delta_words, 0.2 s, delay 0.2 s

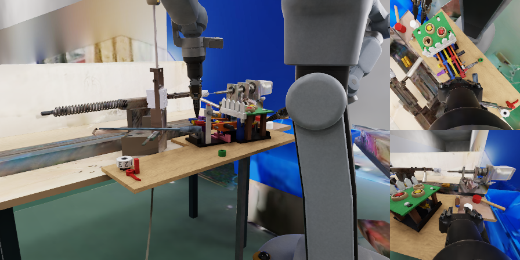R 301 255 1180, -66 50 57, 65 -1 76, 45. L 7 195 972, 5 99 10, -3 10 -99, 0. Camera 307, 0 25 97, 100 0 0

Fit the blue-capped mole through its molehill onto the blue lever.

R left 17 down 14 away 13 tipaway 0 L right 0
